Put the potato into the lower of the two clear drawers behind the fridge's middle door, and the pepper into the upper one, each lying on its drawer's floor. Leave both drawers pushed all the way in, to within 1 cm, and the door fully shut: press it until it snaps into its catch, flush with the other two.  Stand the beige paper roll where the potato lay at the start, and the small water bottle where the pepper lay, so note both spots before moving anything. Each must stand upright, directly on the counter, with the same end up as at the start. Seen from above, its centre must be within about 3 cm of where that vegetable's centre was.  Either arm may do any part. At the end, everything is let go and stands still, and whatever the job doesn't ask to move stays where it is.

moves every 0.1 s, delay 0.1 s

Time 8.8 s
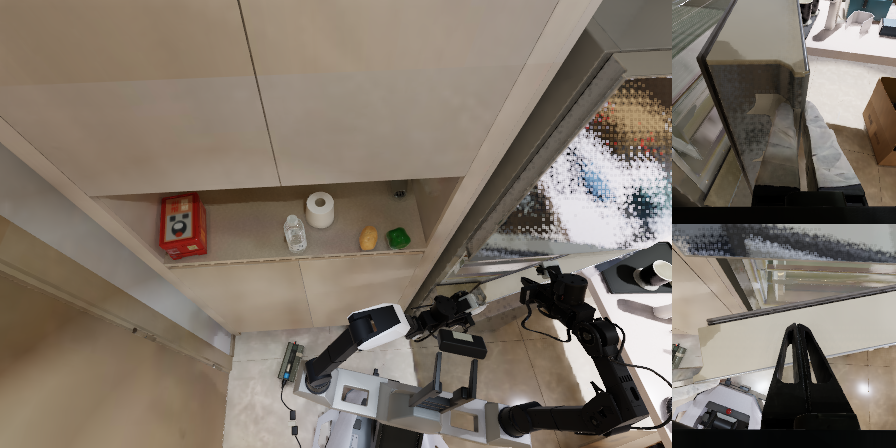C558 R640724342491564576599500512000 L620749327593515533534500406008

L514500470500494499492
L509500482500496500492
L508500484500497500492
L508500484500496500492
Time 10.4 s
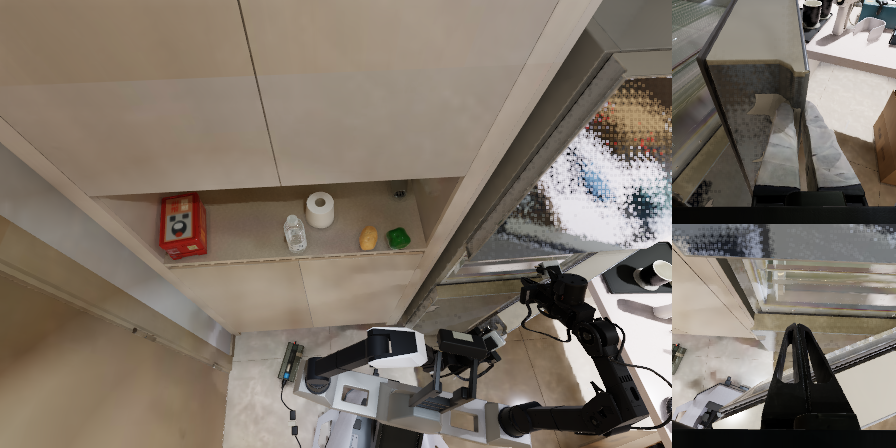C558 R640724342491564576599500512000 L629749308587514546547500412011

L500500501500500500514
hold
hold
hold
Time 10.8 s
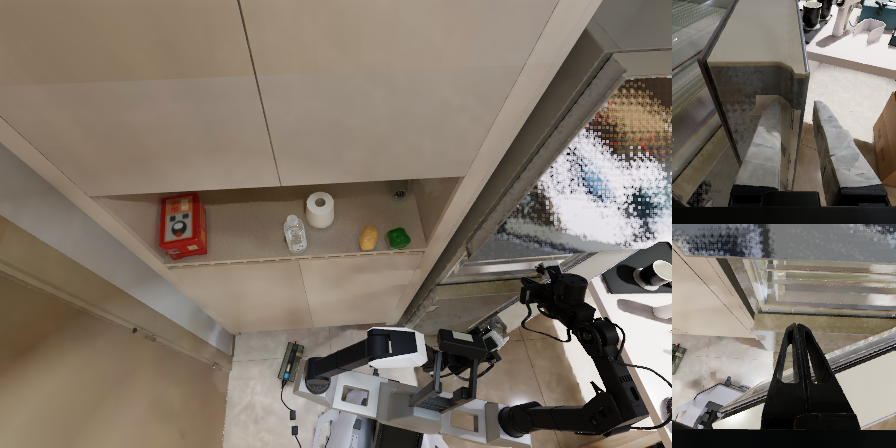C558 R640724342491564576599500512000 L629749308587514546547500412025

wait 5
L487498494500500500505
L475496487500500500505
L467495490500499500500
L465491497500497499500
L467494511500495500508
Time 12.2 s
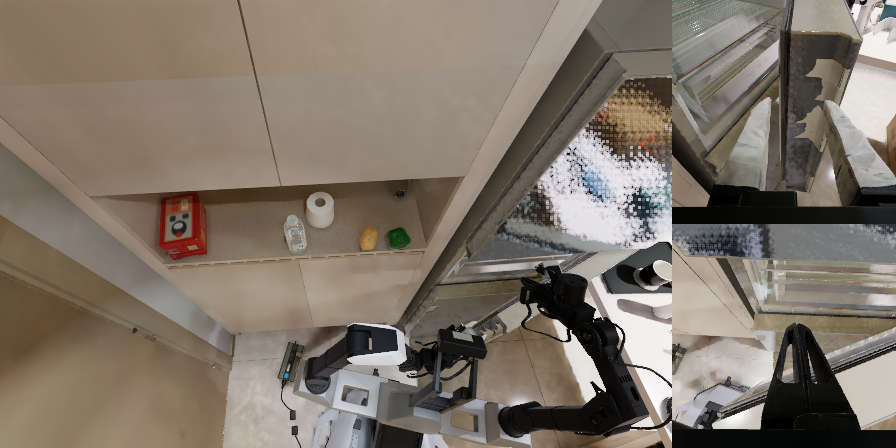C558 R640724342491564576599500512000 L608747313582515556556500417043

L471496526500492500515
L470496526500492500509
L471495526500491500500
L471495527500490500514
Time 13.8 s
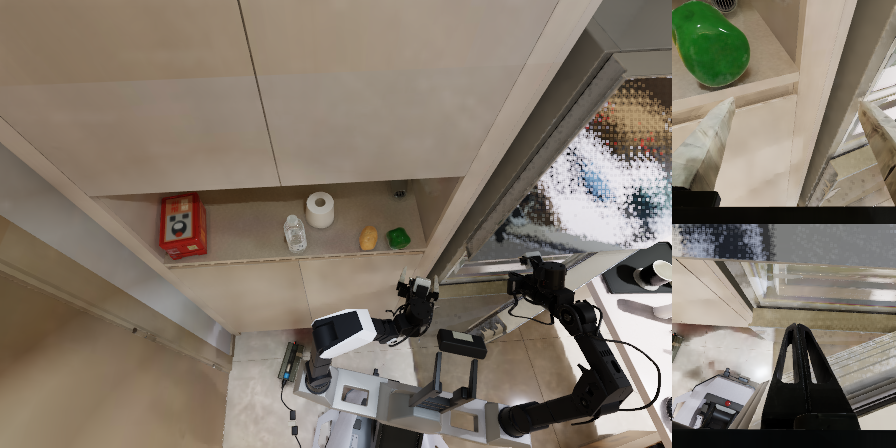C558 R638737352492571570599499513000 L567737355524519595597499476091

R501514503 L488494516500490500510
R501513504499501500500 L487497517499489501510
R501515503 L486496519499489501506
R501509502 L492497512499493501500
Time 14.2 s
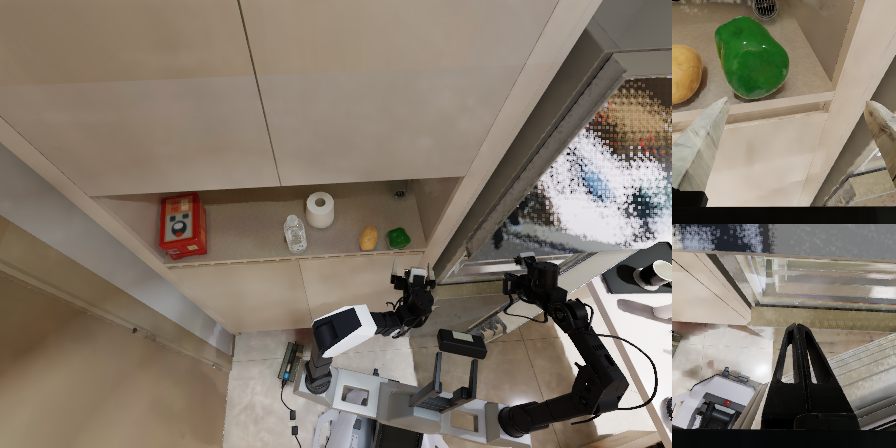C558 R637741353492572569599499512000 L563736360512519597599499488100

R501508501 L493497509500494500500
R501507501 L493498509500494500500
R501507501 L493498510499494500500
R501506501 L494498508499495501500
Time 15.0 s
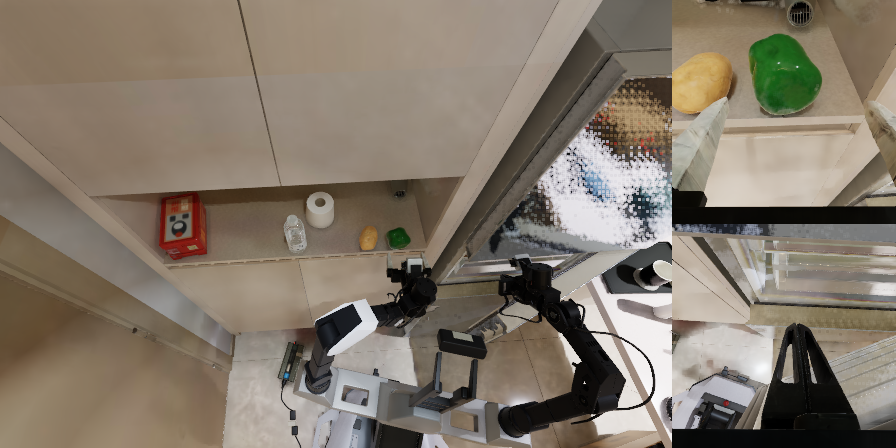C558 R637747353492572569599499512000 L558734366498520598600499502100

R502503501 L497500505
L499500502
hold
hold
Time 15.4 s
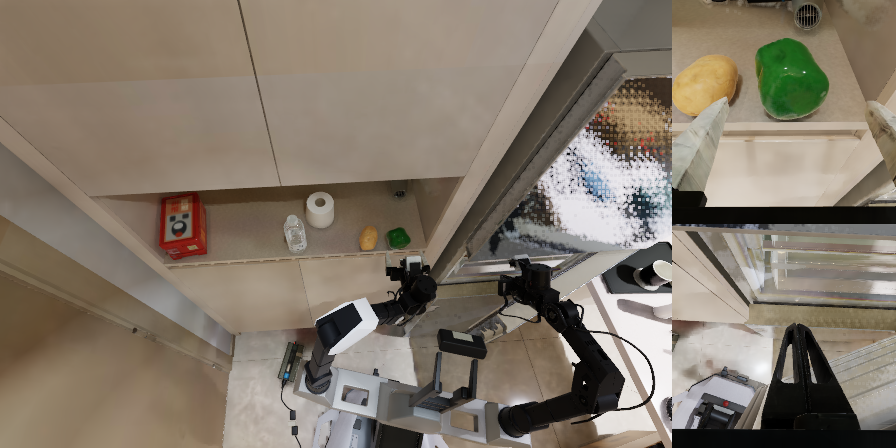C558 R637748353492572568599499512000 L557734368496520598600499505100

hold
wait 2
R508500487499502500500 L499507514493498500500
R515500474499504500500 L499513527487496500500
R514498475499503500500 L498509526489496501500
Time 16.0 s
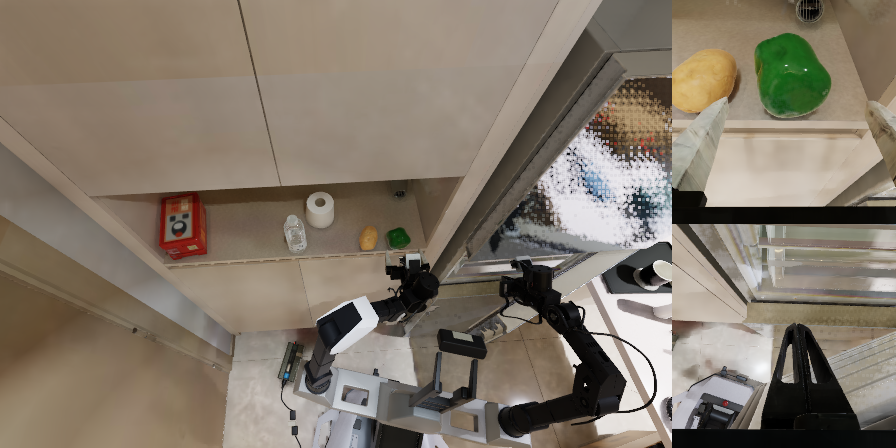C558 R640748350494573569600499510000 L557736372493529595600499507100

R517499476499505500500 L498508525492497500500
R522501474498507500500 L498510526491498500500
R524502472497508500500 L496511527492498500500
R527502471497509500500 L497510523495499500500
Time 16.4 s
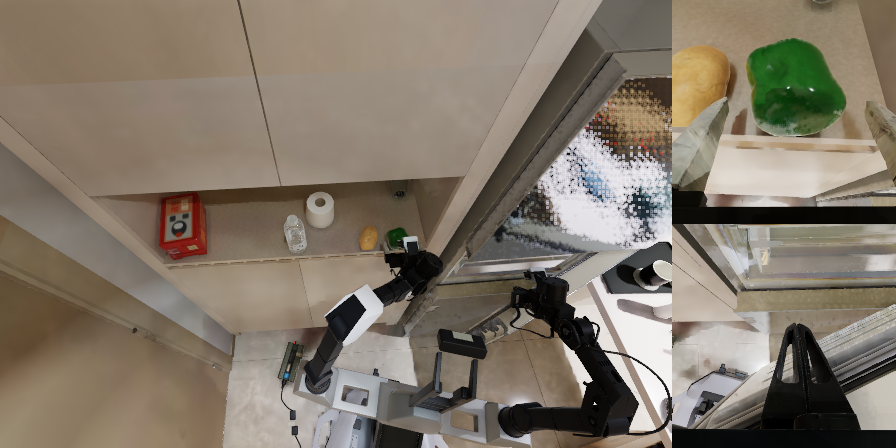C558 R648747341499573569600500502000 L556740382491540591599500510100

R528503472497509500500 L497509521
R529502472497510500500 L498505512500500500460
R530501473498510500500 L499502505500500500460
R530501474499510500500 L500500501500500500460
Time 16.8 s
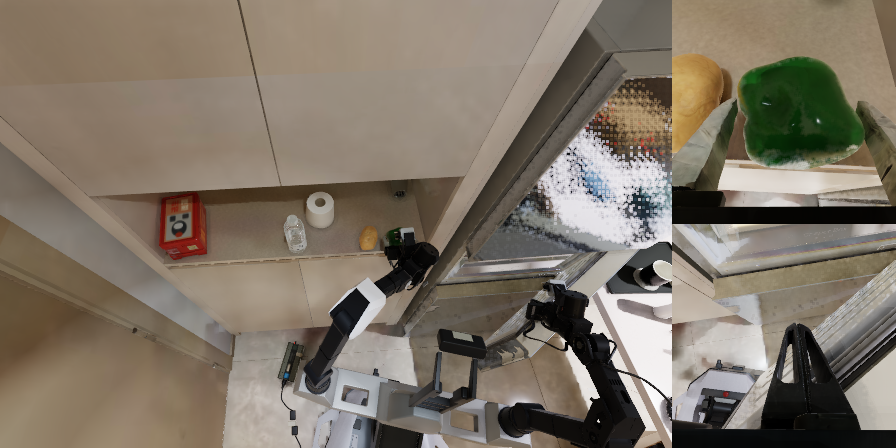C558 R659747331507575566599500489000 L556743387490542590599500511074

R531501475499511500500 L500500500500500500460
R531501475499511500500 L500499500500500500460
R531501476500510499500 L500499500500501500460
R532501476500510498500 L500491499
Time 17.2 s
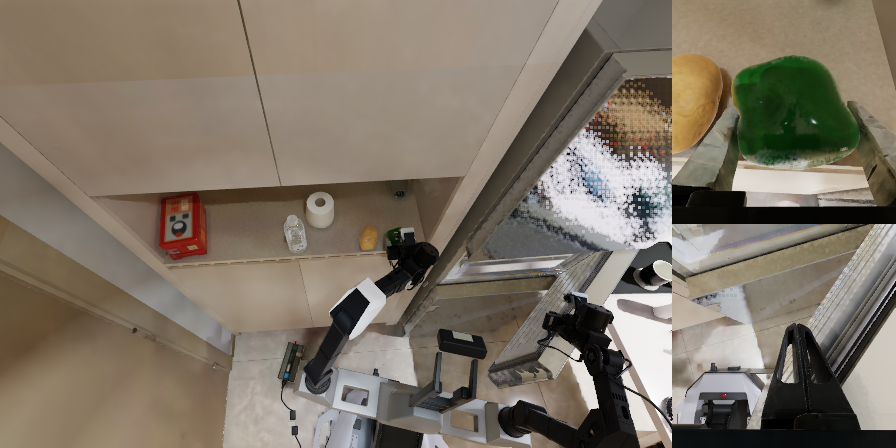C558 R671747321516575564597499476000 L556743387490542590599500511073

R533501476500511498500 L500485497
R533501477500511498500 L501479496
R534502478500510497500 L502472492
R535503479500510496500 L502468489
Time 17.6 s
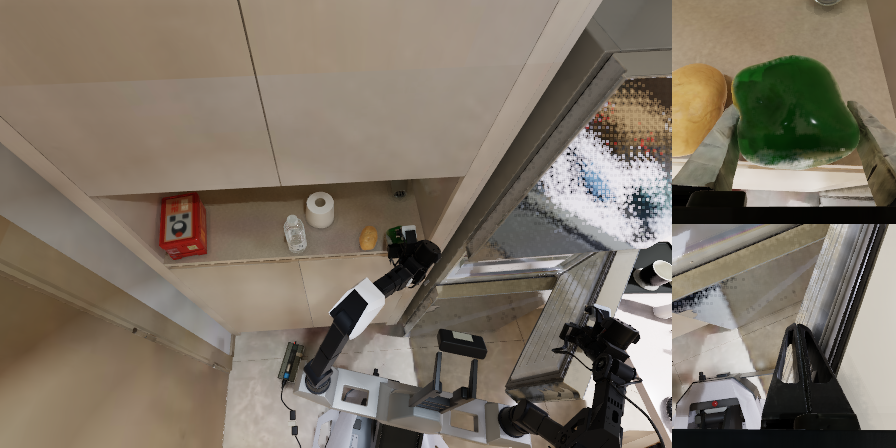C558 R684748313527574562593496465000 L556737386490543590599502511073

R535503480500510496500 L503465488
R535503482500508495500 L502477492
R536503484500507494500 L502490497
R537506486499505493500
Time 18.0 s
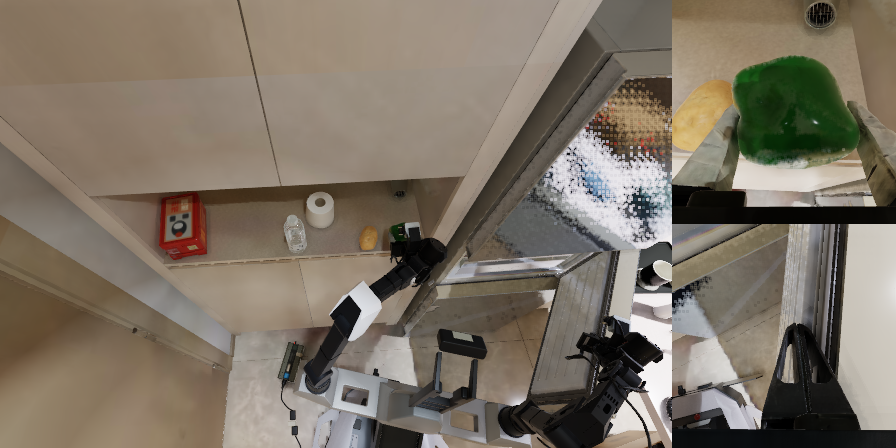C558 R697748306539570559589489455000 L556727382491542590599500510073

R537506487498503491500
R537507487498502491500
R537507488498500491500
R538508489498499490500
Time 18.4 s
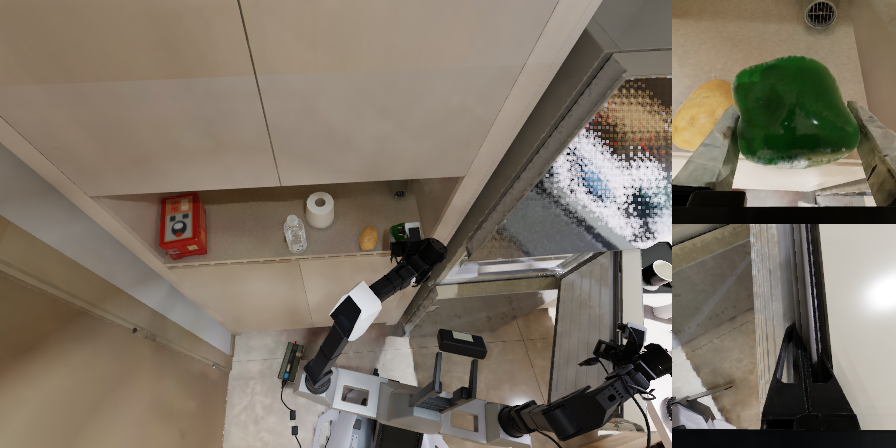C558 R711749302549565558586475456000 L556728382491542590599500510073

R538509489497498490500
R537511490496496490500
R537512491496494490500
R536513493496493489500
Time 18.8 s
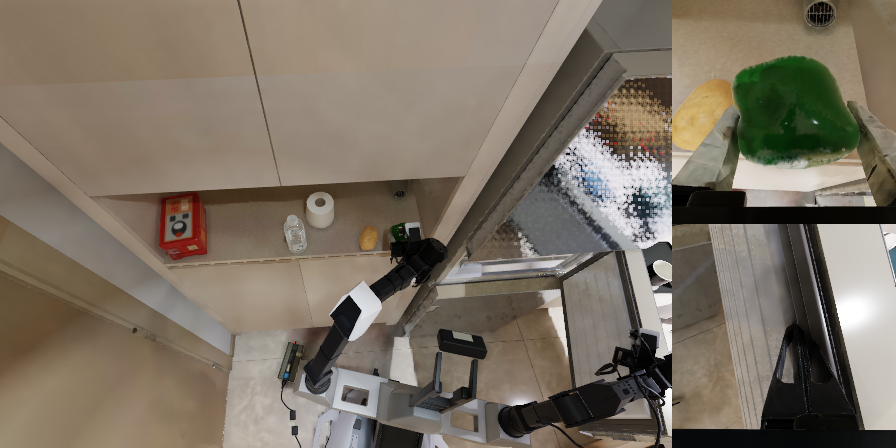C558 R727749299557556560582456463000 L556728382491542590599500510073

R535514494495492489500
R532515496495491490500
R530515498495490491500
R509514511497489493500
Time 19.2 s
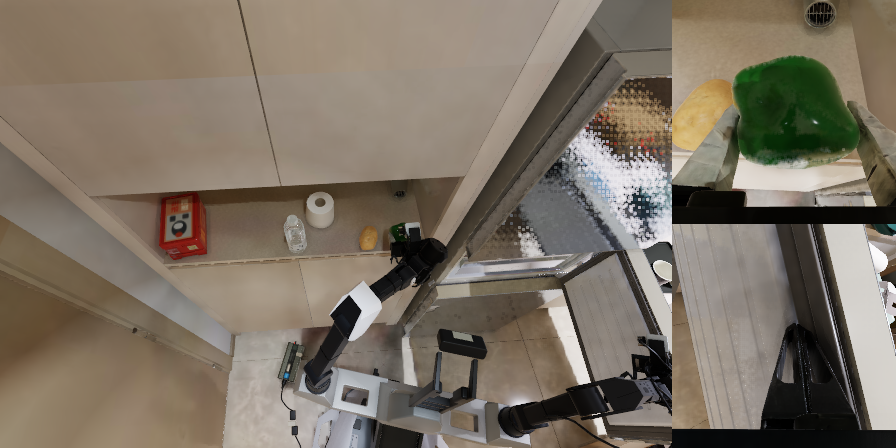C558 R740749297561546565573435478000 L556728382491542590599500510073

R489513524500488494500
R475512533501485494500
R478501533502485489500
R478498533502485488500
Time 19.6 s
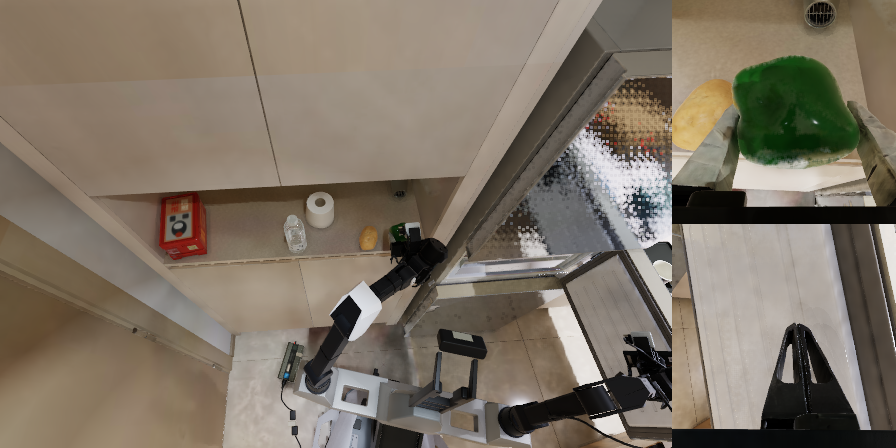C558 R735752307553540575569428490000 L556728382491542590599500510073

R477499533501485488500
R478500534502485488500
R480500535503486489500
R483502536502487489500
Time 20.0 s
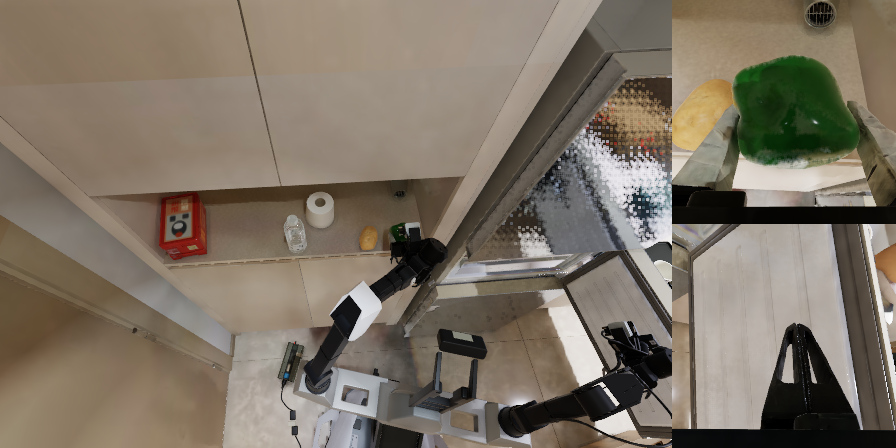C558 R727750320544528585555416500000 L556728382491542590599500510073

R484504536502487490500
R487504537503488490528
R489505537503488490528
R491506538503489490520
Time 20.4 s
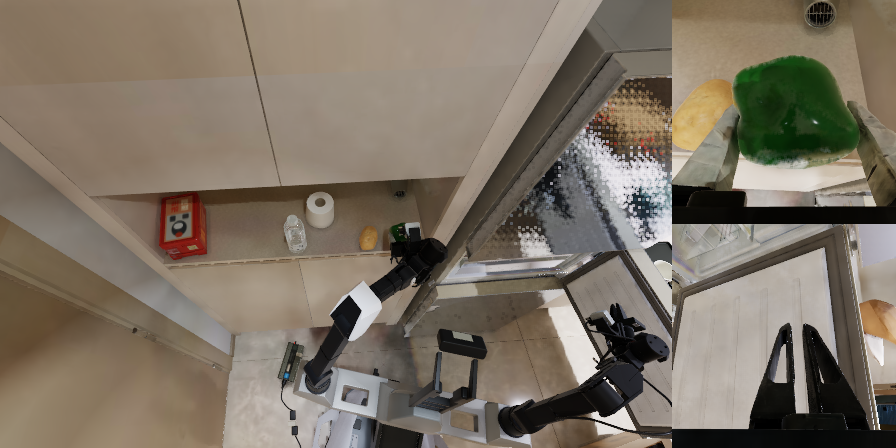C558 R722751334532519593541409504025 L556728382491542590599500510073

R493506538504490491500
R495506539505491491500
R497506539505491491500
R498507540505491491500
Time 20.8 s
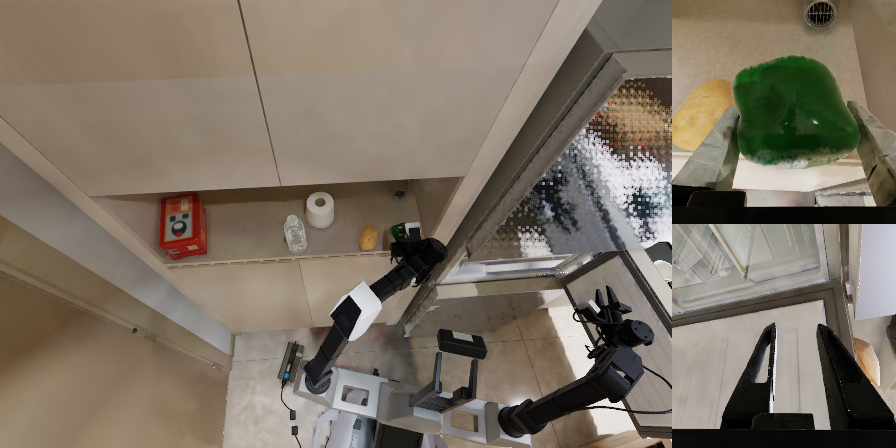C558 R720752349522509597528404503028 L556728382491542590599500510073

R498506540505492491500
R498507540505492491500
R498506540505492491500
R498506536504492492500
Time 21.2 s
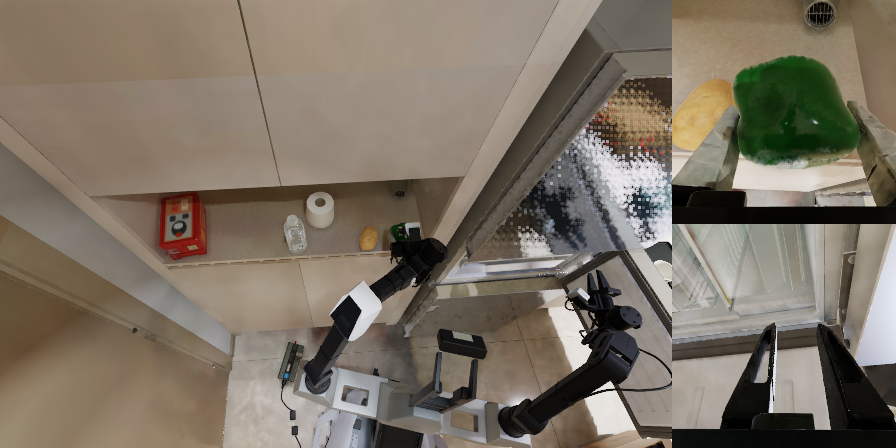C558 R719754362513501599516401499028 L556728382491542590599500510073

R498504525503495494500
R499502520503496495500
R498502520503496496500
R498502519502496496500
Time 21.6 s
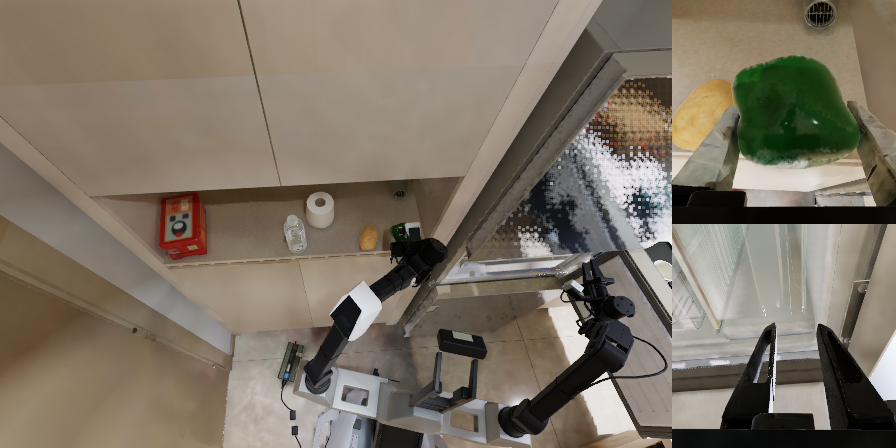C558 R719755372506495600507400495028 L556728382491542590599500510073

R498504516501496496500
R498502513502497497500
R498502511501497498500
R498503510501498498500
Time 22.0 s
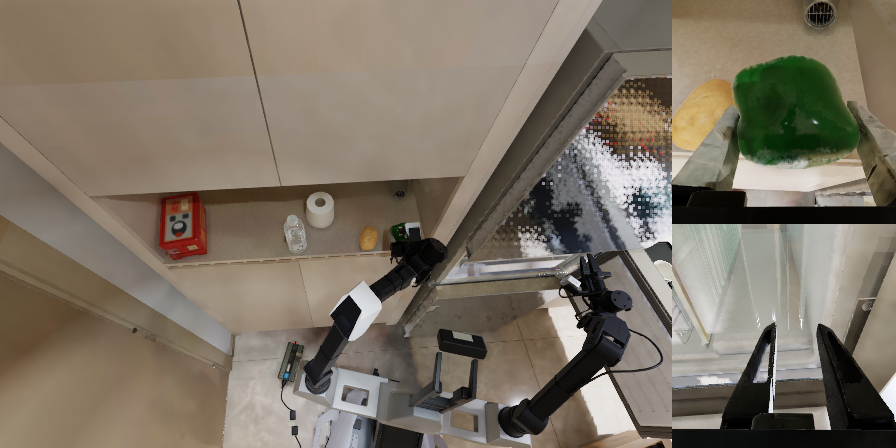C558 R719755376502493600503400493028 L556728382491542590599500510073

R499501510501498498500
R498503510
R498502509501498499500
R498502506
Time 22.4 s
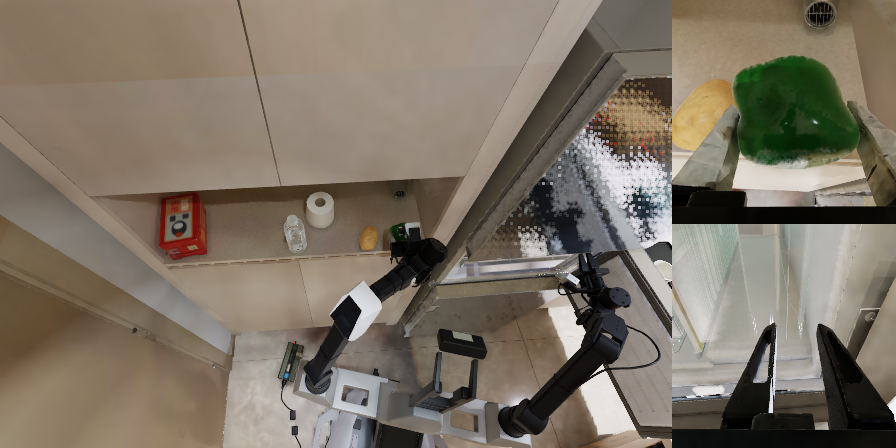C558 R719755380499491600500400491028 L556728382491542590599500510073

R499503504
R499502502
R498501502
R498501502
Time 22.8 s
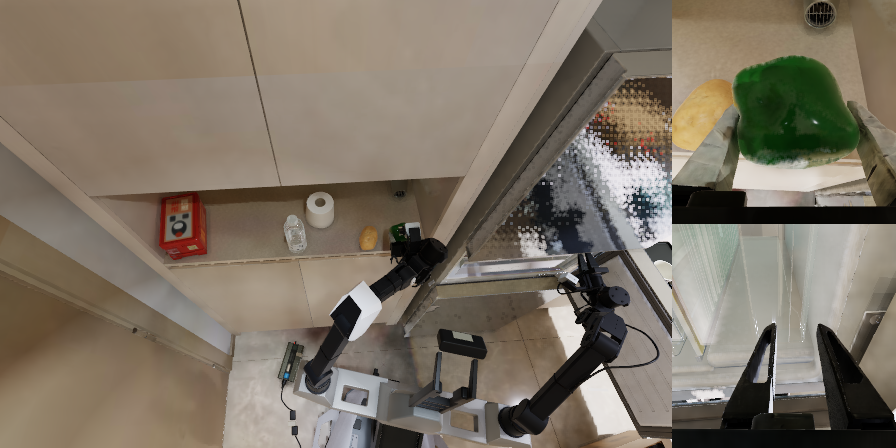C558 R719756380499491600500400491028 L556728382491542590599500510073

R499501502
hold
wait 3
R499498515504502500500
R499495529509504500500
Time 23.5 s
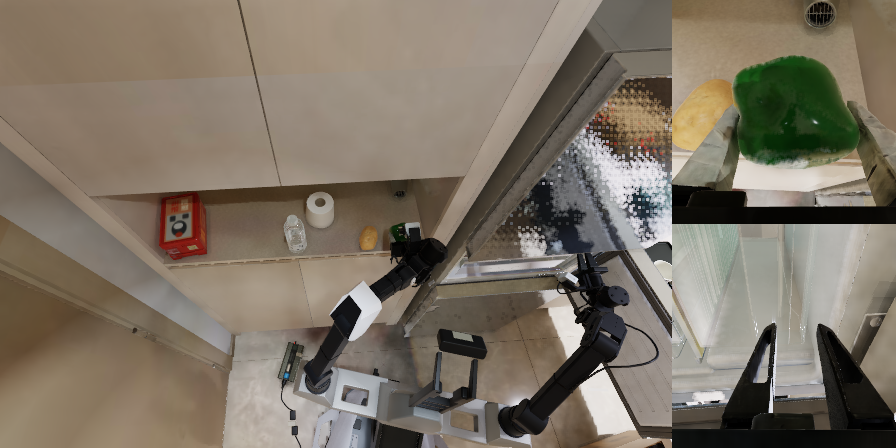C558 R719755382500489599500401489028 L556728382491542590599500510073

R496498527508502500500
R497497521503500500500
R501492520
R502491521
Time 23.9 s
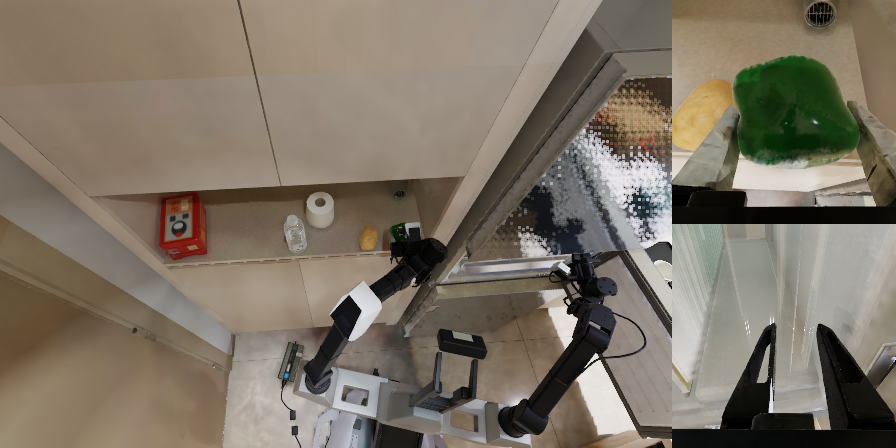C558 R718754392502483599500401483028 L556728382491542590599500510073

R500496521
R500500512
R501499504
R502500500500501499472
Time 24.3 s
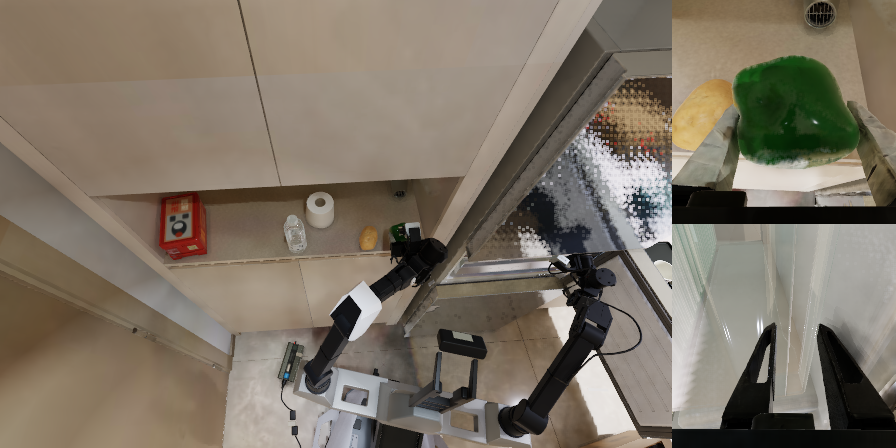C558 R718753397501483598500402483028 L556728382491542590599500510073

R501499500500501499472
R502501500500500500481
R501501500500500500480
R501501500500501500480
R502501492
R503501484
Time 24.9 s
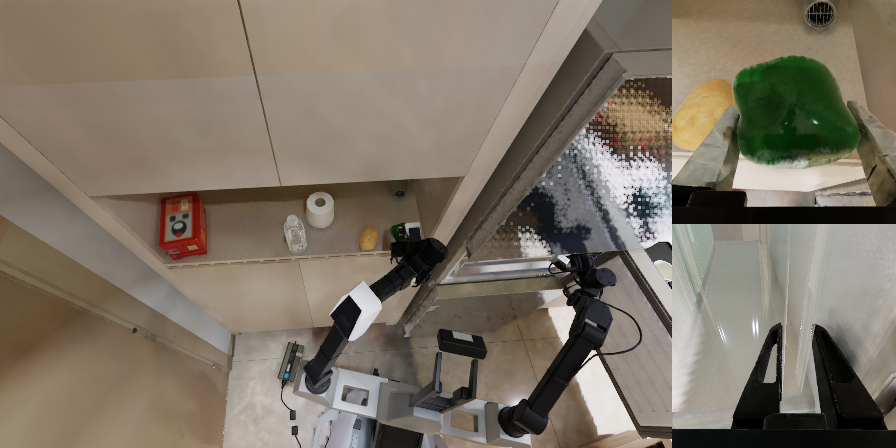C558 R718752397501482598500402482020 L556728382491542590599500510073

R503502473497501500490
R504502465495501501490
R504502462495502501490
R505502461495503500490
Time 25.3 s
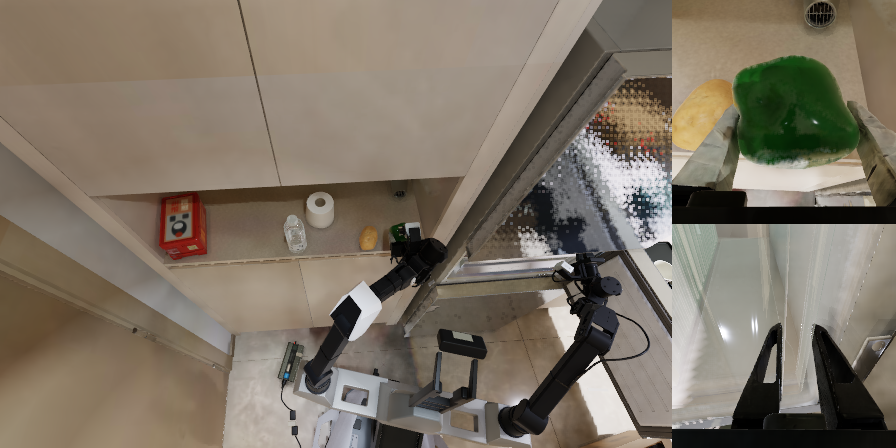C558 R719753387503485599500401485020 L556728382491542590599500510073

R505501461495503500490
R505502460494503500490
R505502460494503500490
R505502460495503501490
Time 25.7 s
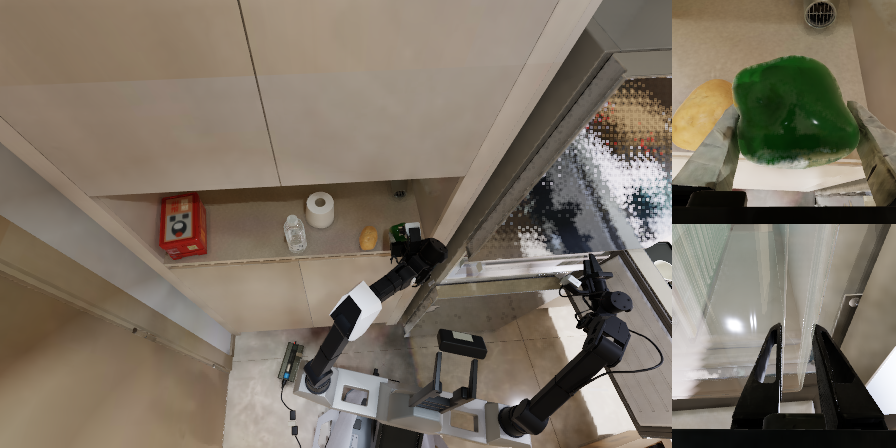C558 R720753371506492599499400492021 L556728382491542590599500510073

R506502461495504501490
R506501461495504500490
R505502460494503500490
R506502460494504501490
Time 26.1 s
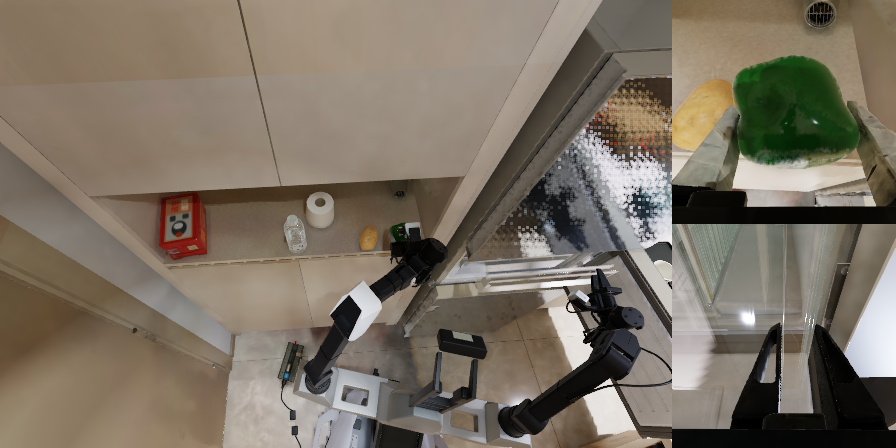C558 R721753357509499600499400499021 L556728382491542590599500510073

R506502463495504501490
R505502468496503501490
R505502473496503501490
R504502483498503501490
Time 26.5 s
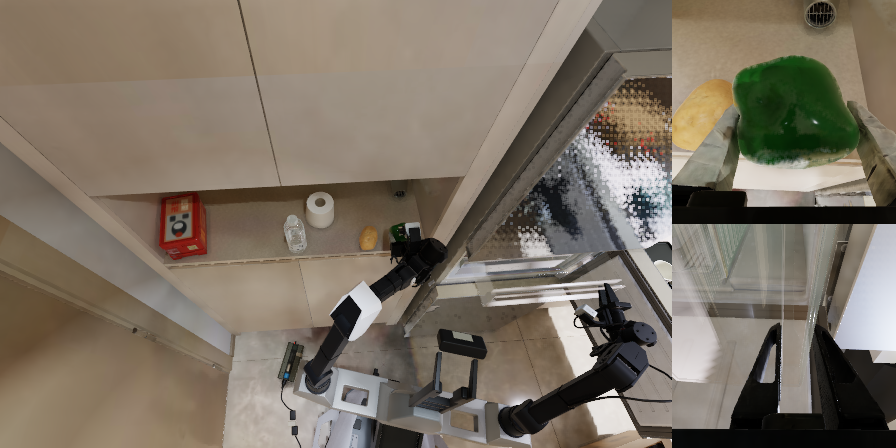C558 R722753346511504599500400504021 L556728382491542590599500510073

R504502486498503501490
R503501486
R504502485498502501490
R504502487498502501490
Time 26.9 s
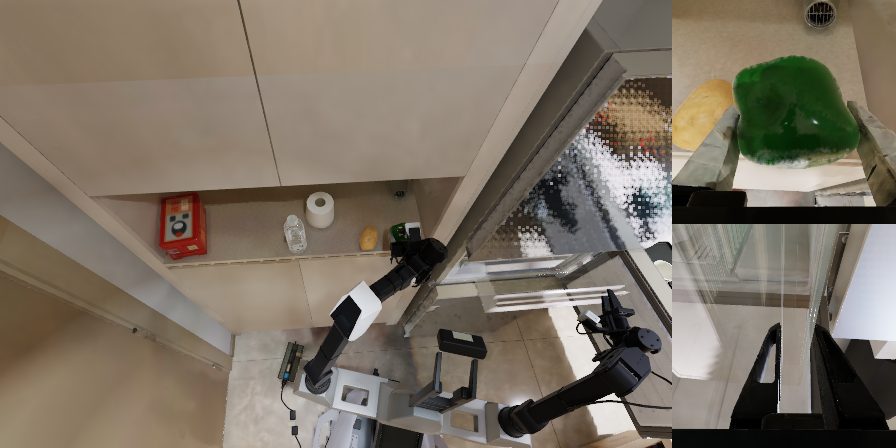C558 R723753342513506599500400506021 L556728382491542590599500510073

R504501488498502501490
R503501488
R504502488499502501490
R504502489499502501490
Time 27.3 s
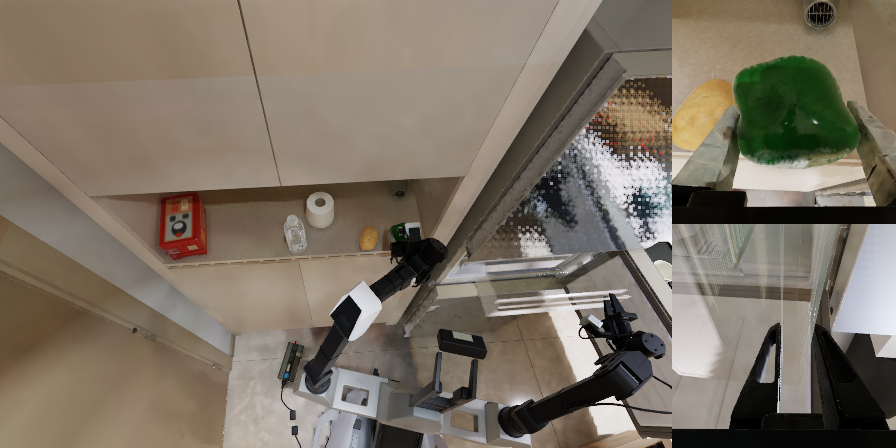C558 R723753339513507599500400507022 L556728382491542590599500510072

R503501492
R503501495
R503501497
R503501497
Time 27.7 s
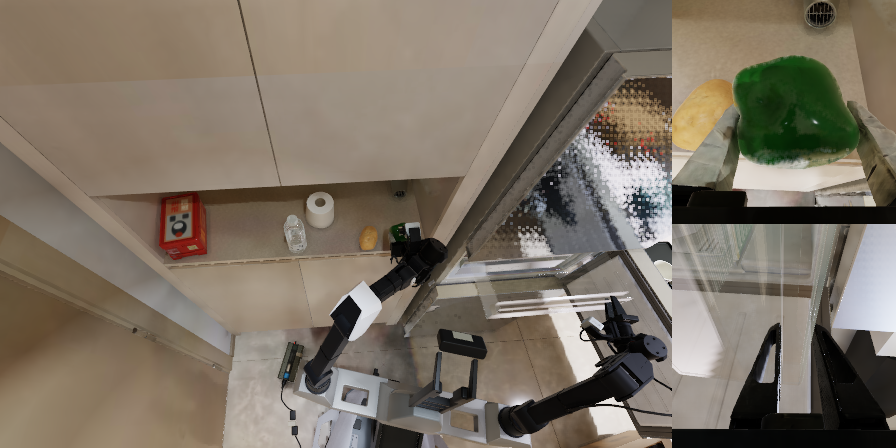C558 R723753337513507599499400508022 L556728382491542590599500510072

R503501497
R503501497
R503501497
R502501497
R502501498
R502501499
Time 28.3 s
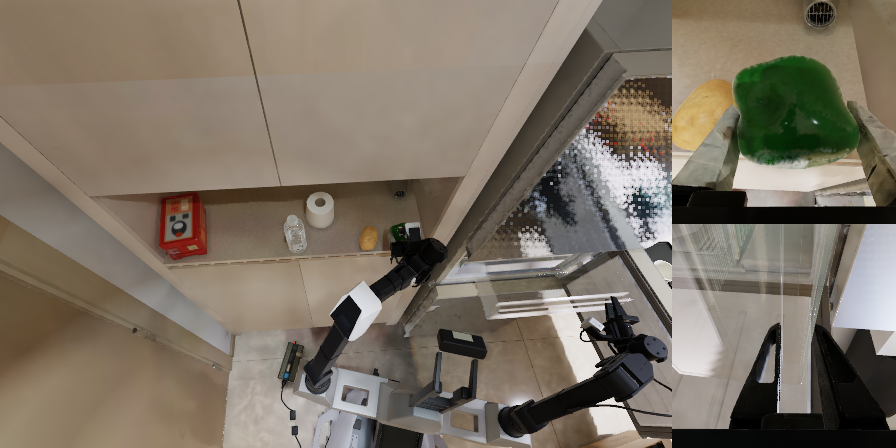C558 R723753337514508599499400508022 L556728382491542590599500510072

R502501499
R502501499
R502501500
R502501500
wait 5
R502501500499501500524 L504499493497502494490
R502501499499501500524 L509498486493504489490
R498500501500499501519 L512496482492506487490
R492495505501496499500 L512495482493506487490
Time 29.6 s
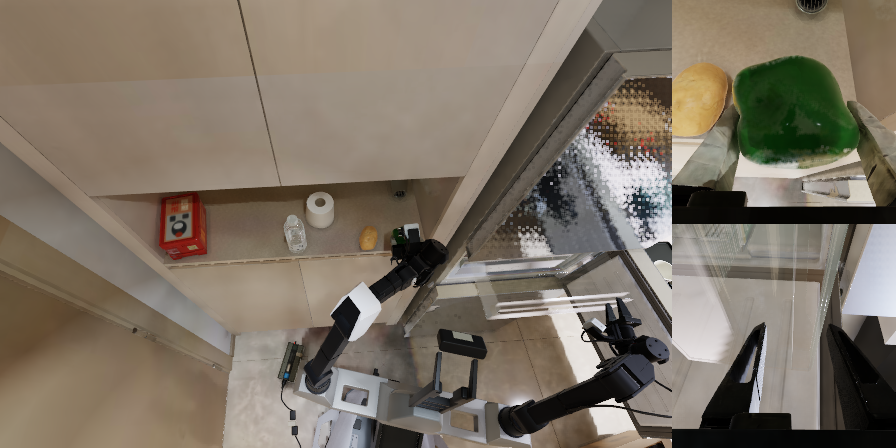C558 R726755335518510598502400510044 L559729378500550587599489507072

R490494490501497499509 L511494482493506487490
R489493475500498501509 L511494482493506487490
R485486475498499508505 L511494482493506486490
R480478485497498515500 L511494481492506486490
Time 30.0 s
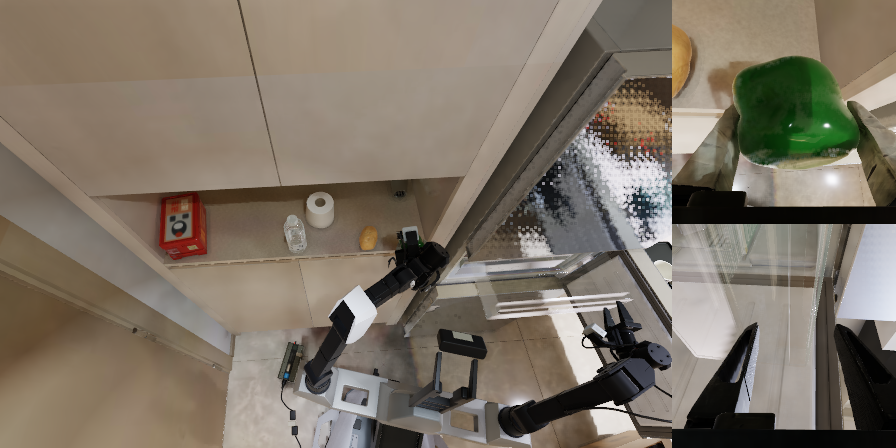C558 R722753329515512598507401511053 L565728371517557580596471501072

R475472494497496518507 L510494481492506487490
R475471496497497517507 L511495482493506487490
R475472497497497517518 L511495482493506487490
R474472497497496517514 L511496481492506487490
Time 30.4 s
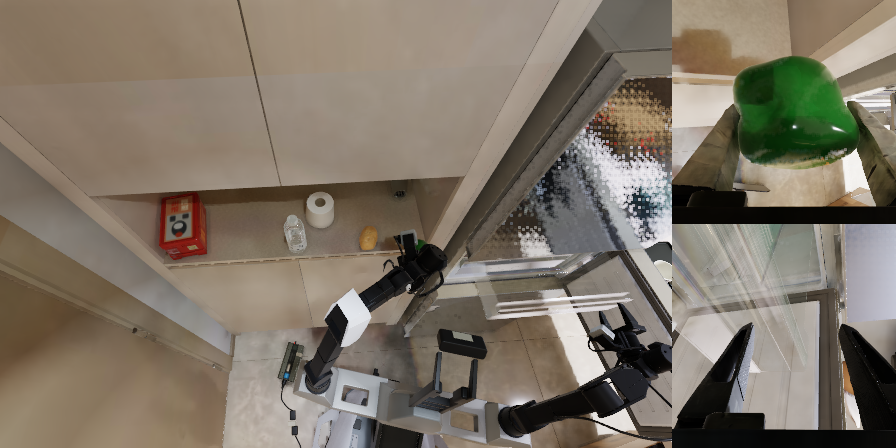C558 R712745327506520598534407517066 L569726364534561571589454497072

R473473497497496518507 L512496482492505487490
R471473496497496518500 L513496483493505487490
R469475496497496517510 L514497484493506487490
R468476496497496516510 L515498483492506487490
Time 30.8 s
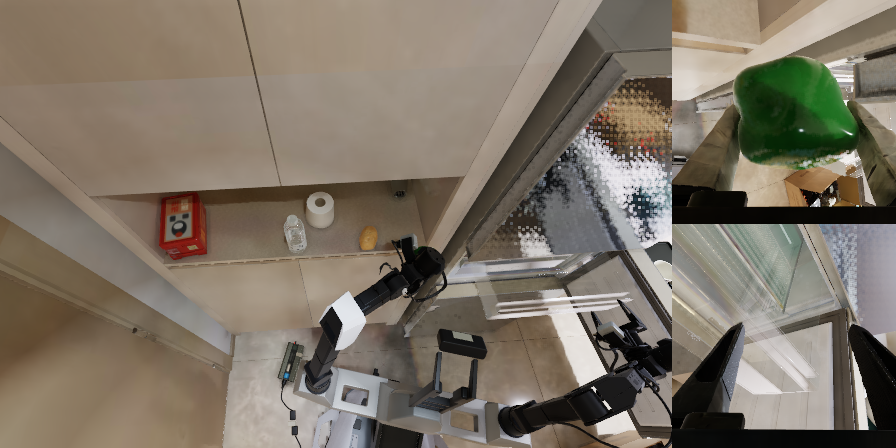C558 R703737326497525597554419522075 L574725358548561563580440497072

R466478495498496516505 L516497484492506487490
R465480495499496515500 L517497485493506487490
R464482495499496514510 L518497486493506487490
R463484495499496514510 L519498486492506487490
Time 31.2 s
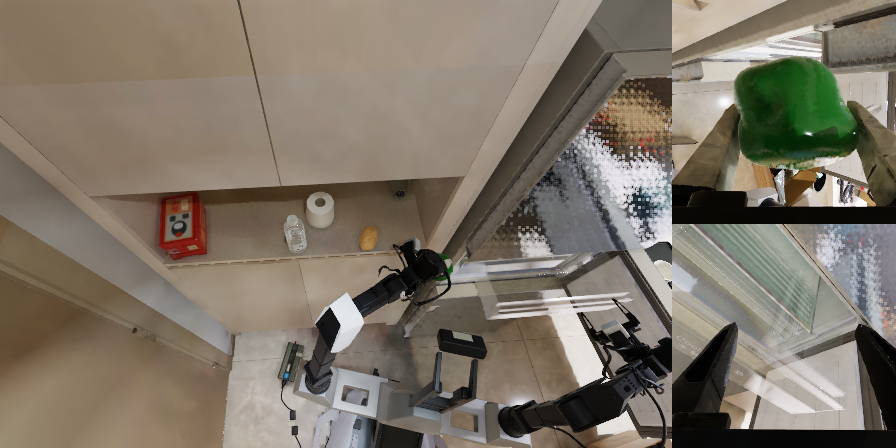C558 R689730323486526596572436528086 L582724351566556550565424499072

R462485494499496513506 L521498486492506487490
R462487494499496512500 L522498487492506487490
R462487494500496512500 L524498488492506487490
R462487493500496512500 L526499490492506487490
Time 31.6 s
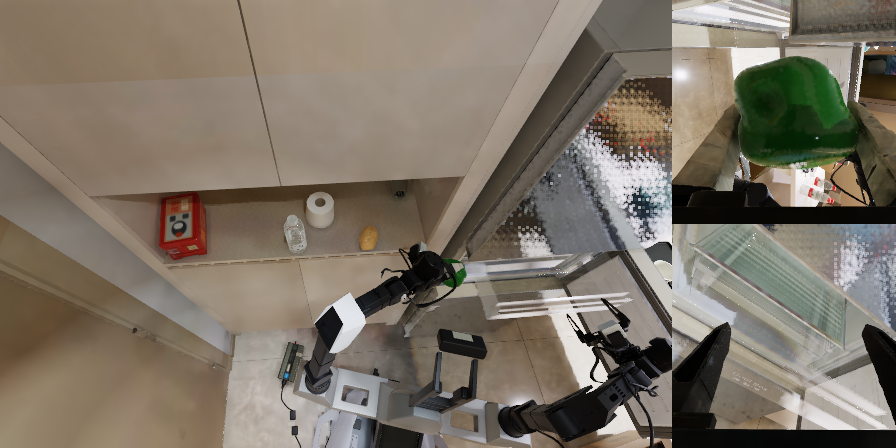C558 R676725321477524594582452532092 L591722346580547538549413504072

R461489493500495511500 L528500491493506488490
R461489493500495512500 L529503492493505489490
R461489492500496512509 L530503492493505489490
R462488492500496510509 L530502492493506489490
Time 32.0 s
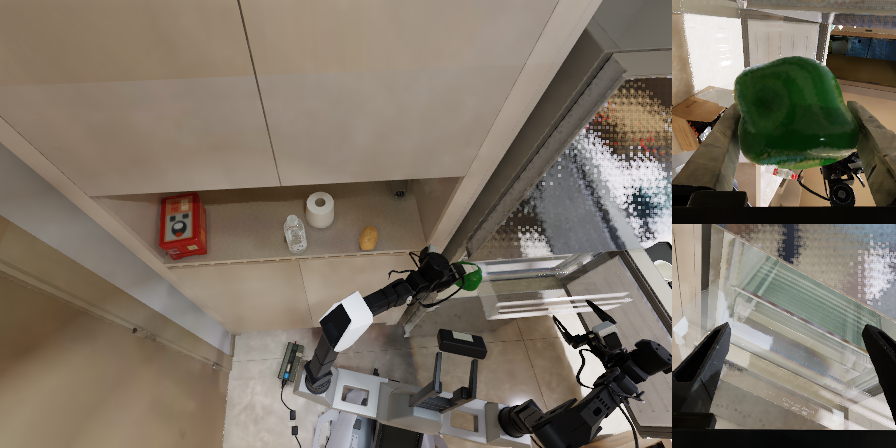C558 R662721319469520593588470536096 L602720343590534528533406510072

R462489492500496510505 L530501493493506489490
R462489492500495511500 L530502494493505489490
R463490492501495510500 L528502495494505490490
R469491493501496508500 L524503495495505492490
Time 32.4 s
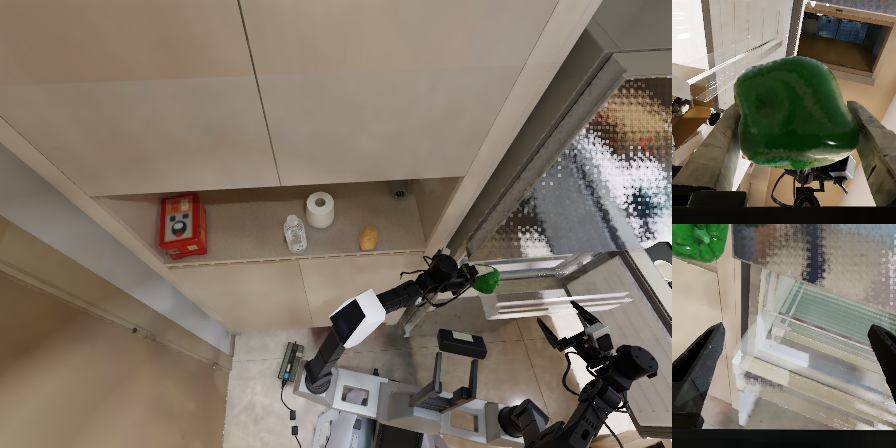C558 R650717317464516592591485539100 L612719341595523520520403516072

R473493494501496506500 L519502496496503494490
R483495496501497503500 L511499498498502496490
R485496496501496503500 L509498498498502496490
R488496497500498504500 L509496498498502495490
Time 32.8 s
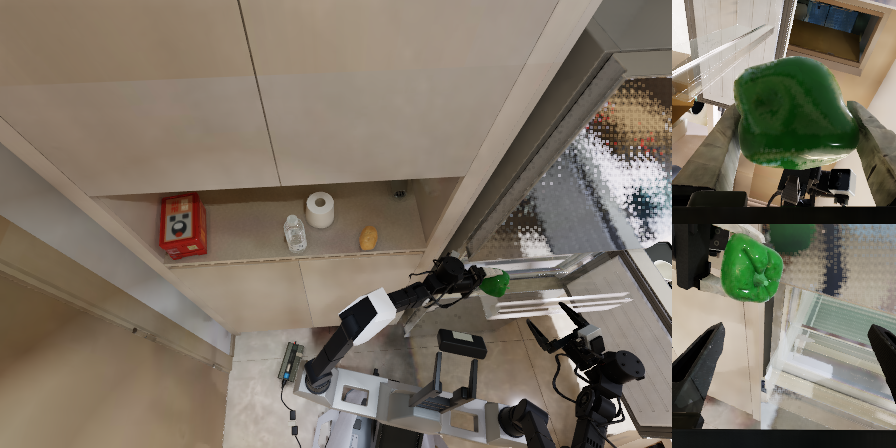C558 R642715315460512591591493541100 L619722340597517515514403522072

R486496496501498503500 L509497498498502496490
R487496496501498503500 L508498498498502497490
R488496495501497503500 L507500498498501497490
R490496496500497503500 L507499498499501497490
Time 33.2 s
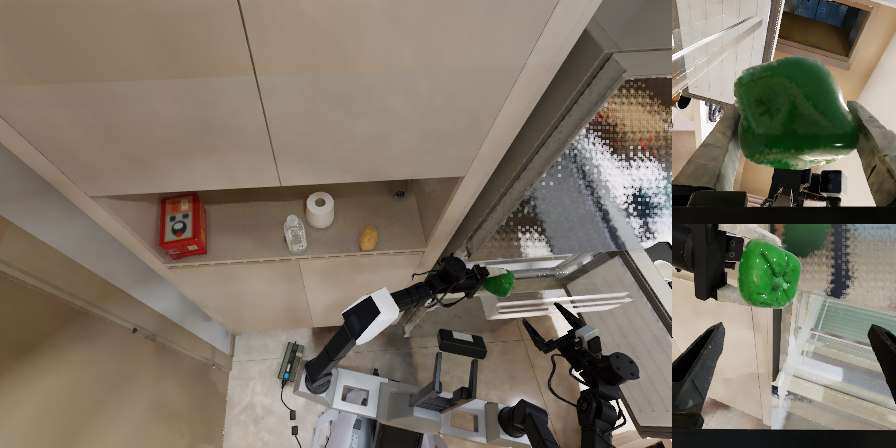C558 R638714315458510590591497542100 L622720339598512513509403524072

R491496497500498502500 L507499498499502497490
R491497497501498502500 L506500498499502497490
R492497496 L504500499
R496498497
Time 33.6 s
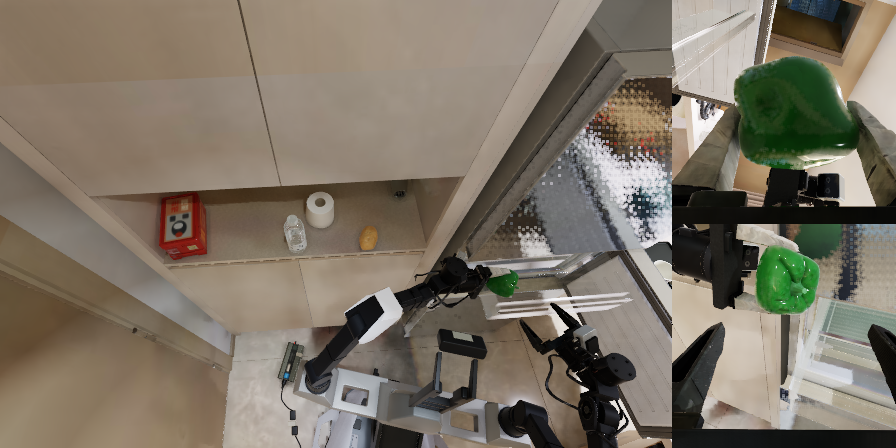C558 R636713314457509590590499544100 L624720339599509511506403525072

R498499499
R499499499
R498499499
hold
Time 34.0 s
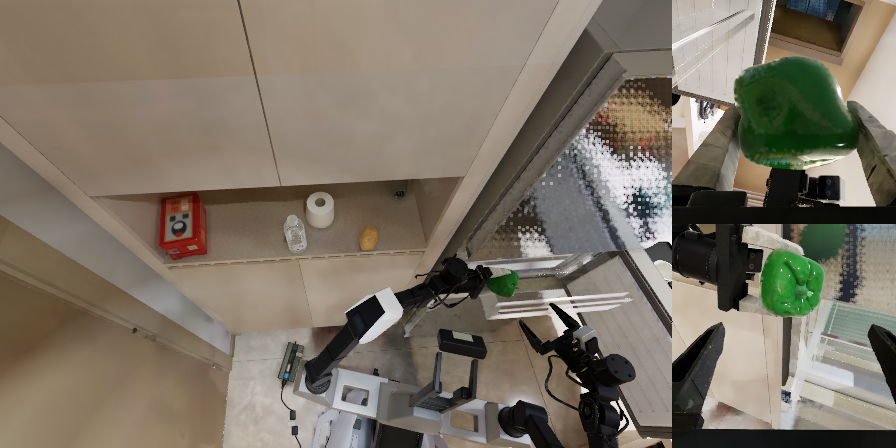C558 R635713314457509590590499544100 L624720338599509511506403525072

R499499499
hold
hold
hold
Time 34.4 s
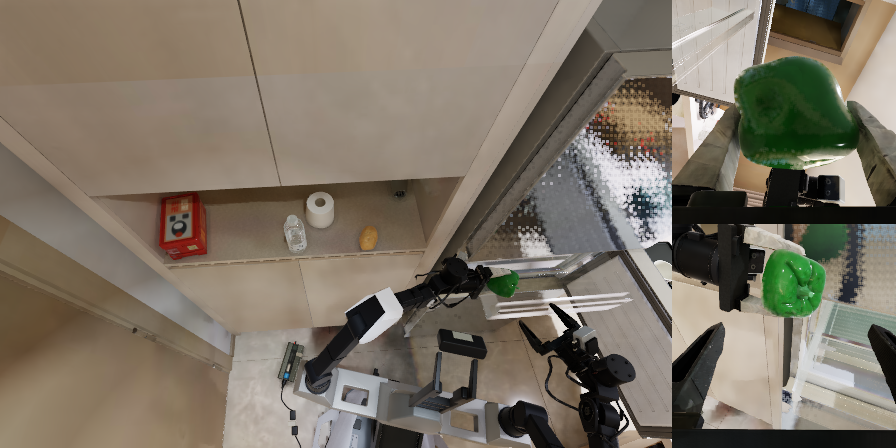C558 R635713314456509589590499544100 L624720338599509511506403525072

hold
R494503512495500498500
R487505524490500496500
R478507530490496497500
R479507530494496498500
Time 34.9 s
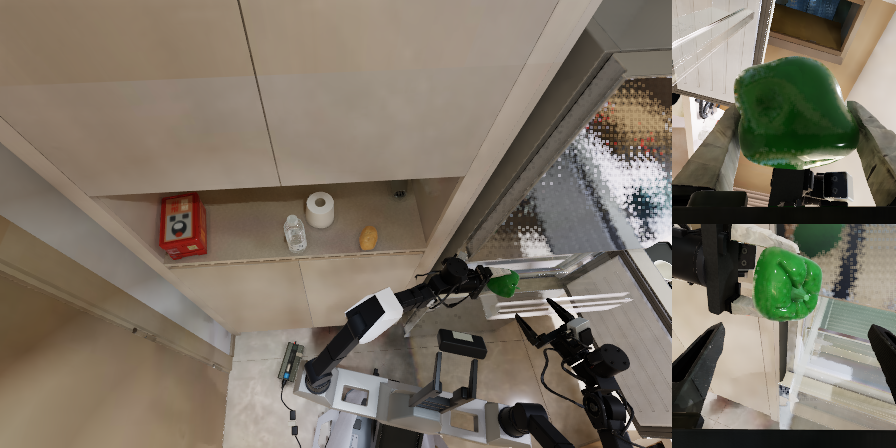C558 R633714320459516590591500542100 L624720338599509511506403525072

R487506520497498498500
R490505517
R490502517
R490503518
